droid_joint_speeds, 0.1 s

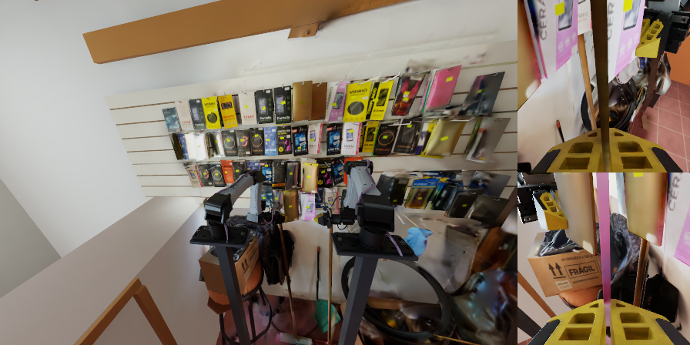R joints -11 171 74 31 -75 -57, 377 -164 71, 29 93 -25, 93 -33 -16, 2. L joints -14 178 71 81 55 11, 372 13 74, 29 -93 -25, -92 -34 19, 2. Camera -411 1 694, 91 18 -37, 16 -98 -8

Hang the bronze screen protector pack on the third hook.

[0.02, 0.00, 0.01, -0.04, 0.00, 0.01, 1.00, 0.01, 0.00, 0.00, 0.00, 0.01, 0.01, 1.00]
